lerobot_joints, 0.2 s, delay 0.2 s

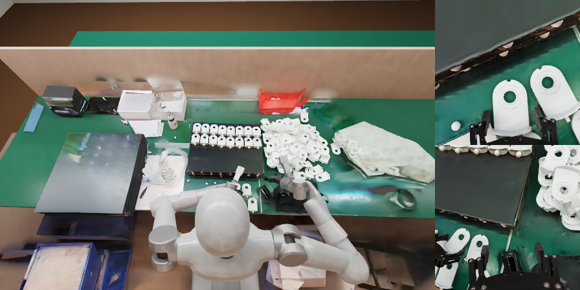R joints -25 63 11 -124 85 47 -16, 393 -281 163, 58 30 -75, 24 -95 -19, 71. L joints -46 11 84 -91 -108 32 71, 364 -75 26, 34 -17 -93, -41 -91 1, 71. Camera -81 14 1349, 51 1 -86, -3 -100 -2
{"right_j1.pos": -24.7, "right_j2.pos": 63.1, "right_j3.pos": 10.8, "right_j4.pos": -123.7, "right_j5.pos": 84.7, "right_j6.pos": 47.5, "right_j7.pos": -16.0, "right_grip.pos": 100, "left_j1.pos": -46.0, "left_j2.pos": 11.0, "left_j3.pos": 83.8, "left_j4.pos": -90.7, "left_j5.pos": -108.2, "left_j6.pos": 31.9, "left_j7.pos": 70.6, "left_grip.pos": 100}

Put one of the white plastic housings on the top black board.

{"right_j1.pos": -18.6, "right_j2.pos": 62.2, "right_j3.pos": -3.7, "right_j4.pos": -129.9, "right_j5.pos": 109.9, "right_j6.pos": 47.6, "right_j7.pos": -43.5, "right_grip.pos": 100, "left_j1.pos": -46.1, "left_j2.pos": 10.8, "left_j3.pos": 84.6, "left_j4.pos": -89.7, "left_j5.pos": -107.5, "left_j6.pos": 31.8, "left_j7.pos": 69.6, "left_grip.pos": 59}
